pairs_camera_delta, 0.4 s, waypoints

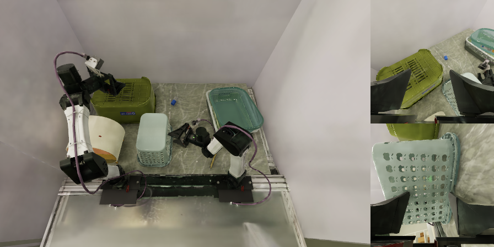R -68 78 979, -85 -32 43, 24 49 84, 89. L -328 -205 778, 53 -60 60, 84 47 -26, 89. Camera 949, 3 -52 -85

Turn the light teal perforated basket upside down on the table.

R: position x=-70 y=+3 z=-2 rotation rx=-0.6 ry=+3.6 rz=+1.3 grip=-1 | L: grip=+1
